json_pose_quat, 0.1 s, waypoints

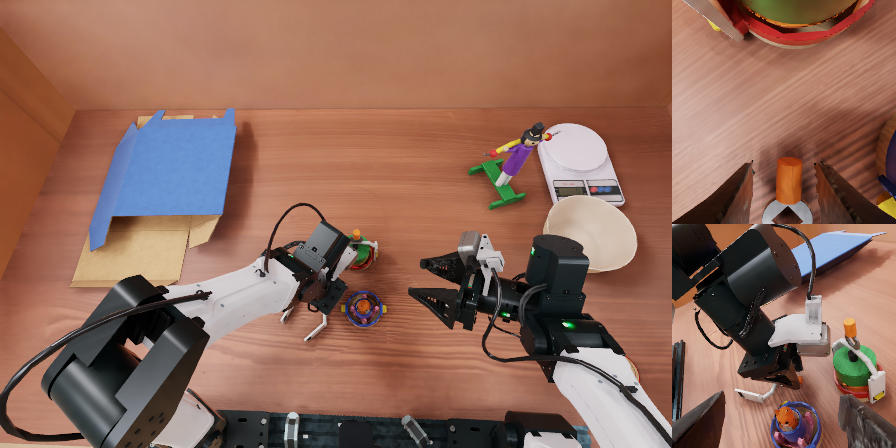R 234 -99 187, 31 91 -26, 86 -39 -34, 61. L 263 64 20, 21 -16 -96, -59 -81 1, 34. Camera 49 6 752, 44 5 -90, 3 -100 -4
{"right": {"position": [0.234, -0.099, 0.187], "rotation": [0.438, -0.718, -0.340, -0.422], "gripper": 0.061}, "left": {"position": [0.263, 0.064, 0.020], "rotation": [0.043, 0.943, -0.305, 0.126], "gripper": 0.034}}

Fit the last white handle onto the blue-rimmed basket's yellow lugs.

{"right": {"position": [0.233, -0.100, 0.186], "rotation": [0.438, -0.718, -0.339, -0.422], "gripper": 0.062}, "left": {"position": [0.262, 0.064, 0.014], "rotation": [0.045, 0.941, -0.311, 0.124]}}
